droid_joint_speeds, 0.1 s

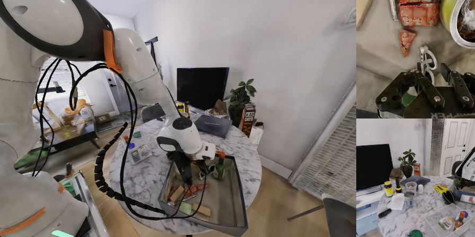R joints -25 34 4 -130 47 186 -41, 498 -277 51, 27 -15 -95, 50 87 0, 44. Camera 156 -430 567, 66 59 -47, 63 -77 -8

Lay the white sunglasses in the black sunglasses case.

[-0.05, 0.09, 0.06, 0.06, -0.01, 0.05, -0.01, 0.49]
